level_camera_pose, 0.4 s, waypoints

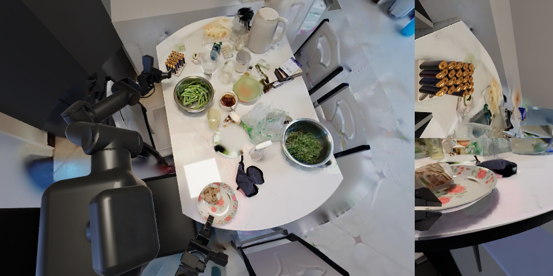R 14 1040 -73, 33 62 71, -27 78 -56, 6. L -247 968 732, 36 41 84, 92 0 -40, 107. Camera 1068, 0 95 31, 100 0 0
R503760232533562571473578444006 L438742433536541584592500460107

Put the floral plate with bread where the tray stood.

R503759230533562571474578443024
